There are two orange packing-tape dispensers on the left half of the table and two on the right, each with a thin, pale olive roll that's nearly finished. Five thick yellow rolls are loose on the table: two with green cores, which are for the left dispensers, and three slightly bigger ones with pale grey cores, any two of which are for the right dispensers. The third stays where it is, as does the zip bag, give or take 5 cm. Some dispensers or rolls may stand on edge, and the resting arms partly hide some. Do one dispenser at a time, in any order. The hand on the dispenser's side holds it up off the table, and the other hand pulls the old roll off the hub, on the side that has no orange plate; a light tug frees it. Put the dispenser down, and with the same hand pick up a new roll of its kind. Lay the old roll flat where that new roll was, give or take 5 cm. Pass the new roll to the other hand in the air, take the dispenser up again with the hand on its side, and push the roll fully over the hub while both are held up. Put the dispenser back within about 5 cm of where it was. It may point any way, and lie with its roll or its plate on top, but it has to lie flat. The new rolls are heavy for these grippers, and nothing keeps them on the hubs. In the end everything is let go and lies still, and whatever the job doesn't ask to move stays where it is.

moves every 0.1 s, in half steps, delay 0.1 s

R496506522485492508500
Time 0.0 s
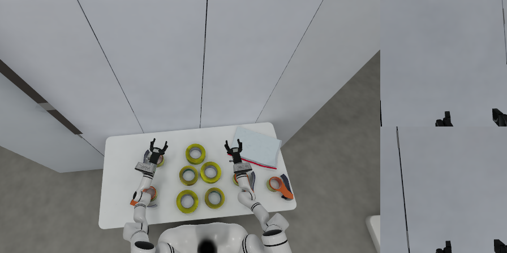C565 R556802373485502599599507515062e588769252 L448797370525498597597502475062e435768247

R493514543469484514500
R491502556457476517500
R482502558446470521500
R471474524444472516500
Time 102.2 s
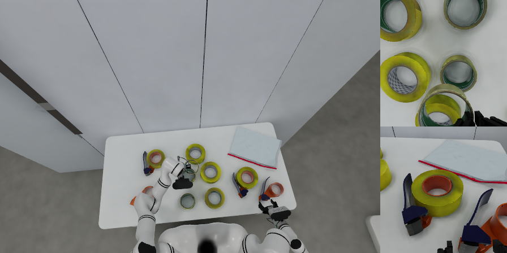C565 R599829287489573567597494523059e582752190 L484807332510596527401512492003e447753274

R416482533519428469500
R413482534521424466500
R411480533523422466500
R412482531523422466500
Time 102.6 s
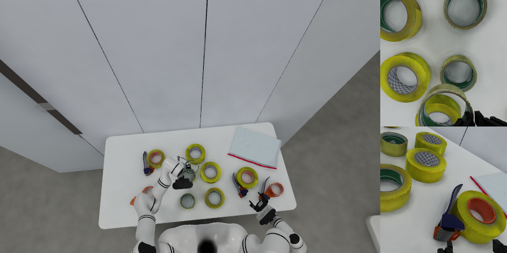C565 R582825294470568566566465566058e589752192 L484807332510596527401512492003e447753274

R416484529523424465500
R416486529526422464500
R420488524526422464500
R424488521528422465500
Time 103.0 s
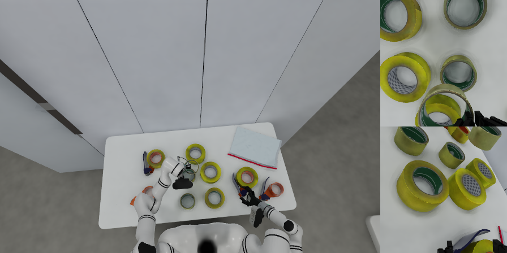C565 R565822300452568556509440580058e599754202 L484807332510596527401512492003e447753274

R425492518531422464500
R426494516531422464500
R430496511532422464500
R435496511536422466500e519512582
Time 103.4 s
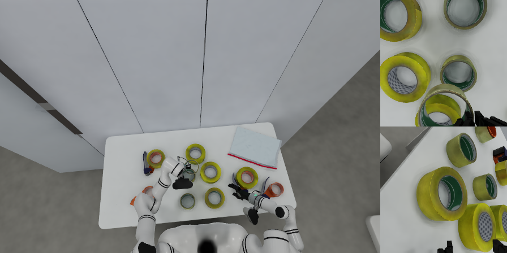C565 R549821304443571541451430552058e608756218 L484807332510596527401512492003e447753274

R445500509535422468500e515506585
R451498510534422470500
R463502509534422470500
R467502509533422472500
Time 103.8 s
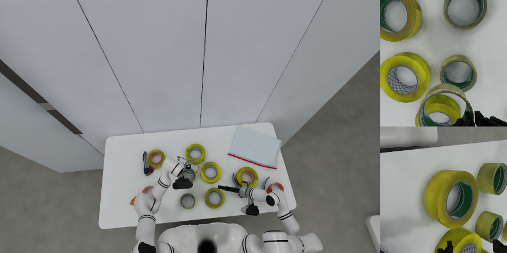C565 R538821306441576527420440494058e611757237 L484807332510596527401512492003e447753274

R474502508532420475500
R481500508532420475500
R490502511532422475500
R489500510531418477500
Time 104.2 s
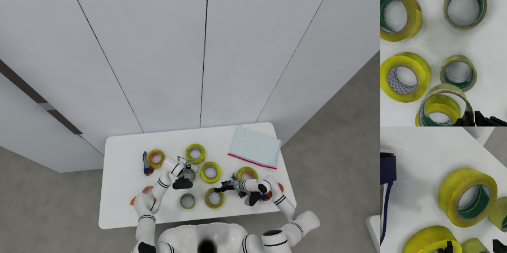C565 R532821307444582511434464434058e612752256 L484807332510596527401512492003e447753274

R496502514528420478500
R498502514528420478500
R503504517528420478500e459478567
R502504519525420479500e453480562
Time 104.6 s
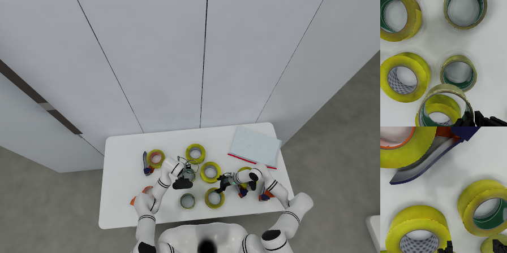C565 R531821310455589499484491402058e606745273 L484807332510596527401512492003e447753274

R500504522525420481500
R503506526525418479500
R508508530524418478500
R509508533521418479500
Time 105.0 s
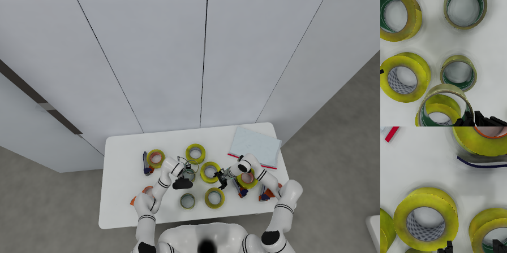C565 R532822315472596494545508411058e596740285 L484807332510596527401512492003e447753274

R513508537521420479500
R515510538522420477500
R515510538522420477500
R513510537519420478500e461496512
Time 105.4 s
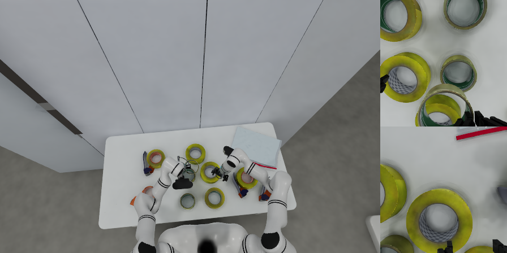C565 R535824323490599499590509457058e586735292 L484807332510596527401512492003e447753274

R511508532515438483500e472502507
R506506520510456487500
R504504511505478494500
hold
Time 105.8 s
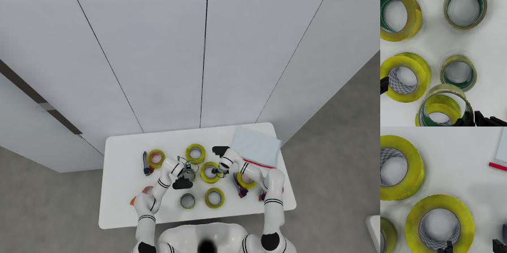C565 R537826329500600507600500498058e581734294 L484807332510596527401512492003e447753274

hold
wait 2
R502526510
R503552521
R504558520
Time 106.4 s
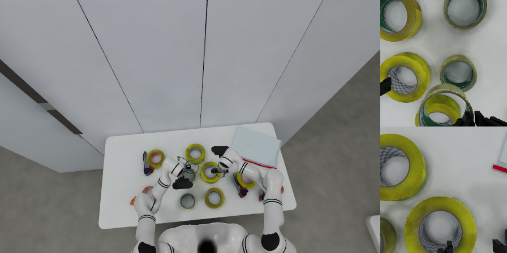C565 R536829331500600507600500500058e579736294 L484807332510596527401512492003e447753274

R503554512499502502500 Le485488508
R501548507 Le480486510
R505544503 L494498504
R502524501
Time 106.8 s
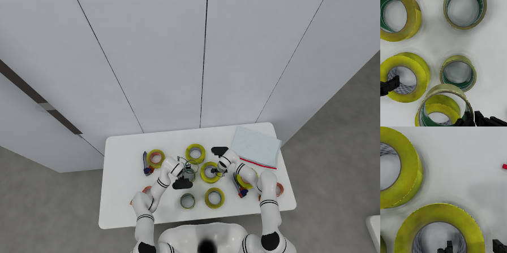C565 R536840333499600507600501500058e575740293 L484807332510596527401512492003e445752275

R503508499
R502500501501500498460
R502500501501500498460
R498500499500500500460
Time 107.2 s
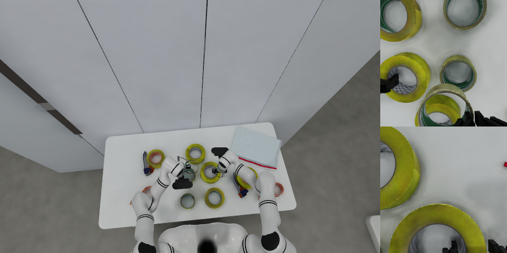C565 R537842333499600507600501500037e574741292 L484807332510596527401512492003e445752275

R500500500500500500473
R500500500500500500472
R500500500500500500472
R500470500 L504482506502524505497
R500440500 L507464512504548511497
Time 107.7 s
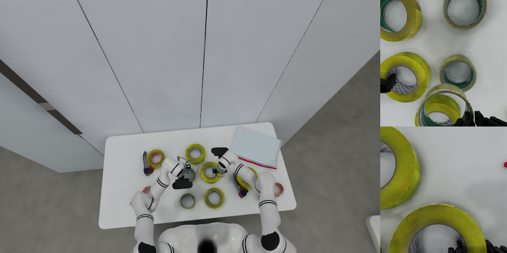C565 R537841333500600507600500499029e575741292 L484807332510596527401512496003e444750276

R511426505509504509490 L509444522508568517497
R523430502516508518490 L511434527509582522497
R553448492525512527490e647510432 L512430530509586522497
R564458491532516535490e663522389 L515430529510586520497
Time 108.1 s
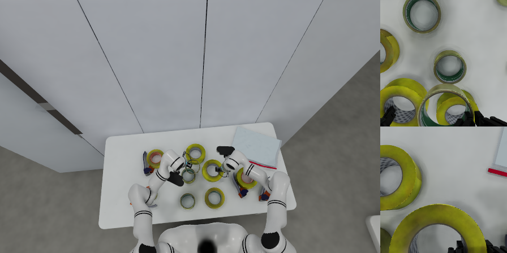C565 R541828333491599515599510495029e590737288 L487796335512596525413498550003e443740282

R579464473529518538490 L522444524510586520497
R584464467528518540490 L531458519510586520497
R597470458520516536490 L545482508510586520497
R605472450513514533490 L556496504511586519497
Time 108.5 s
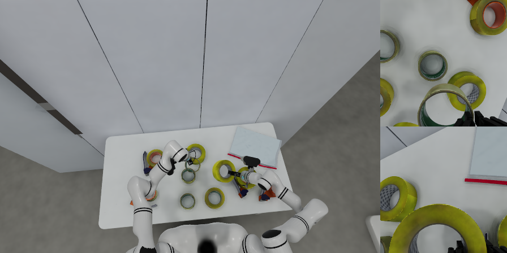C565 R557821326468588535592538489029e619738261 L493786339514596523466483592003e446728288

R591478466509514524490 L570520491510588520497
R576484480506514516490 L580538485510586520497
R538488494505508509490 L594560474508588519497
R518496504501506503490 L600572472508588519497
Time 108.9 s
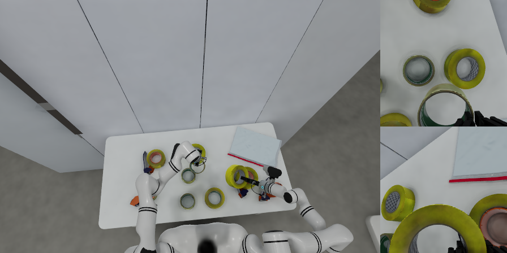C565 R572818318457580542584552486029e628730239 L507791338514596522533474591003e455725289

R500494509 L590572469508588519497
R500494509 L578568471511588519497
R499494506 L558562475511588519497
R499496506 L548556474510588520497
